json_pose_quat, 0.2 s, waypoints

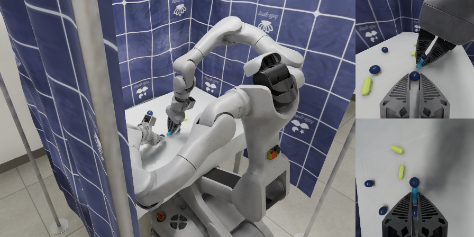R 423 56 34, 29 0 -96, -96 1 -29, 16. L 422 126 27, 31 -72 -62, -92 -39 0, 32. Camera -465 763 889, 63 -53 -56, -65 -76 0
{"right": {"position": [0.423, 0.056, 0.034], "rotation": [0.107, -0.695, 0.703, -0.104], "gripper": 0.016}, "left": {"position": [0.422, 0.126, 0.027], "rotation": [0.241, 0.749, -0.497, 0.366], "gripper": 0.032}}

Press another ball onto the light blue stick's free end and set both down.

{"right": {"position": [0.422, 0.060, 0.033], "rotation": [0.109, -0.695, 0.703, -0.101], "gripper": 0.000}, "left": {"rotation": [0.241, 0.749, -0.497, 0.367], "gripper": 0.021}}
